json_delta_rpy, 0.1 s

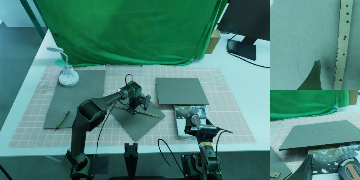R 183 -304 155, 97 -4 -25, -6 -100 -7, 100. L 307 24 57, 3 -3 -100, -97 25 -4, 75. Camera -135 33 908, 56 -1 -83, 1 -100 1

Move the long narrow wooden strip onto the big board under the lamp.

{"left": {"position": {"x": -0.1, "y": 0.0, "z": -5.4}, "rotation": {"roll": 0.4, "pitch": 0.5, "yaw": 0.1}, "grip": 0.55}}
